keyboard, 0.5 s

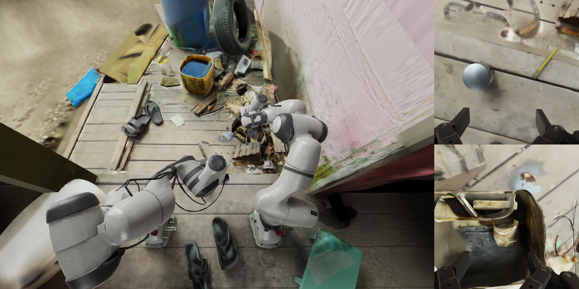R 226 1191 794, -11 98 18, -77 -20 60, 80. L -11 1010 276, -3 100 6, 97 1 24, 88. Camera 1167, 0 89 45, 100 0 0

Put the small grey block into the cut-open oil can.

R> d47 r12 s68 i1 e17 j4 x10 L> a78 r33 w113 k1 e4
